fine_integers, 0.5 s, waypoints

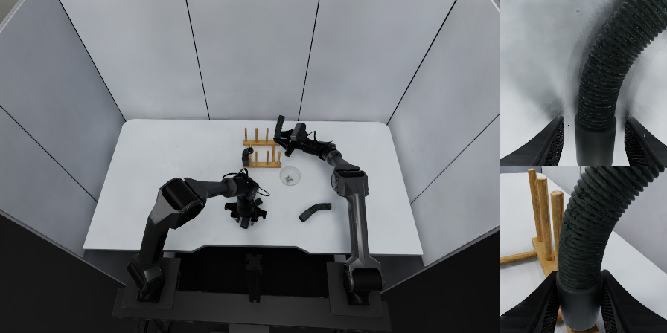R 583 -92 54, 42 89 -17, 91 -42 5, 28. L 232 33 17, -11 3 -99, -21 -98 0, 46. Camera -196 -11 1059, 53 3 -85, 2 -100 -2
58315,-9154,5374,-16627,-11188,-14457,2806,23171,3263,1686,-31033,3317,1719,4605

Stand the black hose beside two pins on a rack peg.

58509,-9260,5450,-16654,-11147,-14572,1698,23149,3281,1652,-31032,3346,1721,4572
